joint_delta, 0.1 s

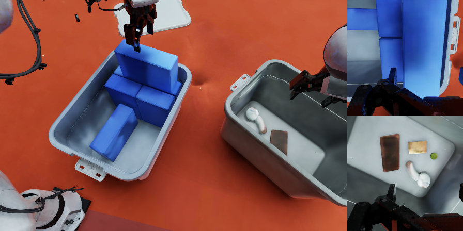R joints 12 -2 -6 -108 -1 106 3, 549 -329 373, -1 0 -100, -2 100 0, 88. L joints -22 8 6 -89 0 96 76, 577 213 425, 1 2 -100, 100 -9 1, 87. Camera 135 -38 855, 44 15 -89, 32 -95 0

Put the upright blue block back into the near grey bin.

R500500500500500500501500 L502498497487500512499501
